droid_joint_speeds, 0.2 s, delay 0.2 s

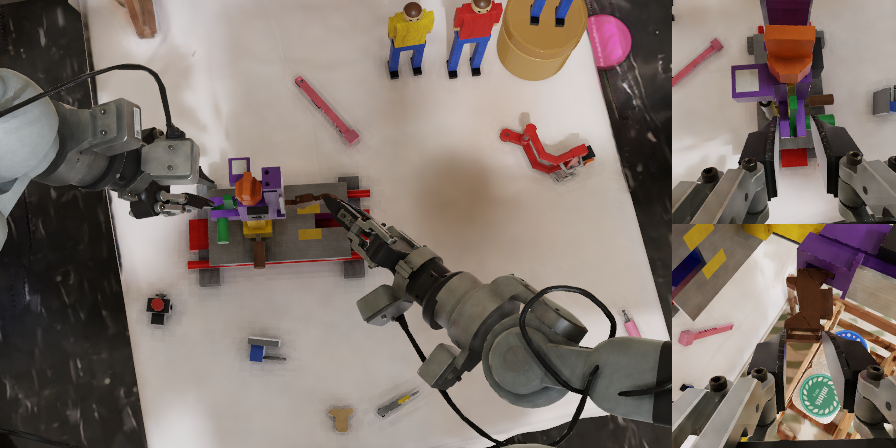R joints -54 40 -37 108 -75 -28 -7, 417 -50 159, 81 45 -37, 9 52 85, 26. L joints 4 -45 43 -86 -14 17 67, 453 90 206, -9 -47 -88, -98 20 -1, 20. Camera 107 33 1359, 23 -6 -97, -25 -97 0

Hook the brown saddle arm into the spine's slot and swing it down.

[-0.23, 0.06, 0.31, 0.02, -0.15, 0.18, -0.07, 1.00, 0.00, 0.00, 0.00, 0.00, 0.00, 0.00, 0.00, 0.80]
